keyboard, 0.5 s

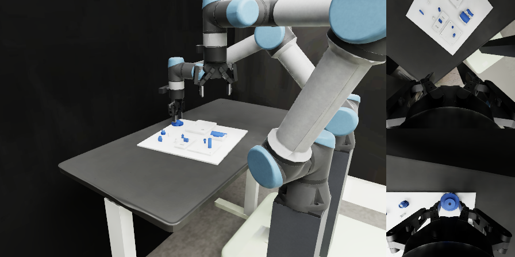R -84 484 1388, 0 100 0, 46 0 89, 50. L 74 239 931, 3 100 -3, 98 -2 22, 85. Camera 527, 0 37 93, 100 0 0

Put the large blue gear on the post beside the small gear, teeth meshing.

R> w1
